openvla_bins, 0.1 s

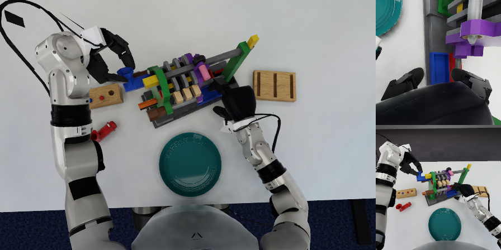R 74 -75 668, -56 -17 81, -30 -87 -39, 47, tips -14 53 126, -16 109 124, -48 41 56. L -134 -114 515, 60 54 58, 21 -81 54, 31, tips 9 57 124, 10 96 131, 47 35 55. Camera 692, 1 -20 -98

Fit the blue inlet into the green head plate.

128 128 128 128 128 128 137 128 128 128 128 128 128 128 128 128 129 127 129 125 129 127 36 128 128 128 128 128 128 128 128 128
